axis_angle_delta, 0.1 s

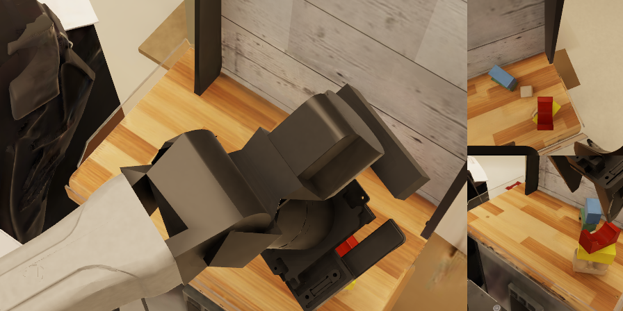R 211 -86 174, 51 -21 -83, -38 -93 0, 74. Camera -16 -172 819, 37 27 -89, 59 -81 0

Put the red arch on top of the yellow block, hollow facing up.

done
